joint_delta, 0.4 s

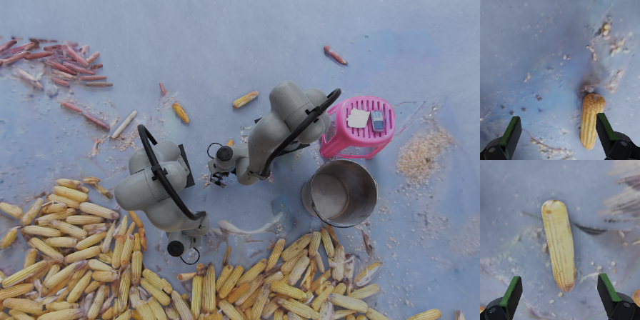R joints 33 11 -29 -164 26 164 -140, 305 -340 108, -13 2 -99, 85 52 -11, 86. L joints -32 7 -42 -160 31 165 -60, 67 -39 146, 6 -1 -100, -68 -74 -3, 86. Camera 307 -56 1672, -18 6 -98, 32 95 0

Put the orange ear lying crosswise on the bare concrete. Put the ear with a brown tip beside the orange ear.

R475519535503518519438500 L378555569505635527333500
